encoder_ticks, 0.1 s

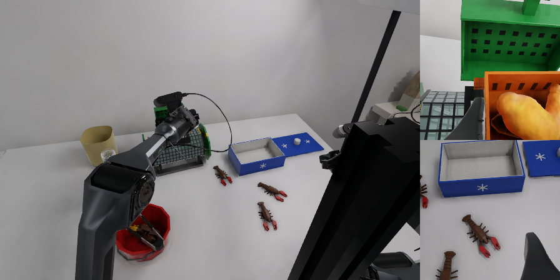R joints -12 39 -37 17 41 -17, 236 -292 244, 80 1 -60, 1 -100 0, 34. L joints -32 120 -108 49 39 -69, 555 81 210, 84 4 -54, 10 -99 10, 84. Camera -143 116 650, 78 -18 -60, -22 -98 0
1916,2487,1624,2240,2510,1851,34,1681,3419,824,2605,2491,1266,84

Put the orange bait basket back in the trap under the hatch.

1916,2487,1624,2240,2510,1851,33,1700,3434,854,2707,2422,1155,77
